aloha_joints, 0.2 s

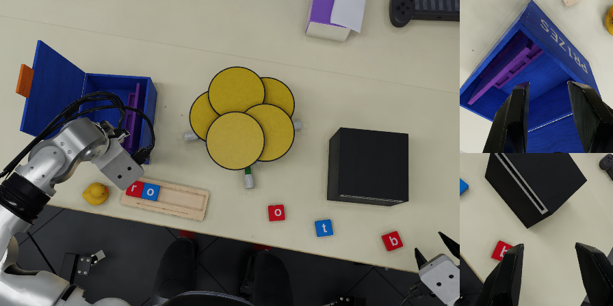R joints 50 -61 -56 -15 28 -3 54, 197 -331 151, 74 28 -62, 64 -57 51, 43. L joints -84 87 -76 -7 4 -11 -73, 291 247 122, 21 8 -97, -75 65 -11, 32. Camera 134 -1 846, 24 4 -97, 16 -99 0
[-1.474, 1.527, -1.327, -0.115, 0.075, -0.191, -1.267, 0.38, 0.874, -1.065, -0.969, -0.269, 0.497, -0.046, 0.937, 0.52]

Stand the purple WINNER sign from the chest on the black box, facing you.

[-1.493, 1.472, -1.327, 0.011, 0.162, -0.450, -1.217, 0.37, 0.874, -1.065, -0.969, -0.269, 0.497, -0.046, 0.937, 0.52]
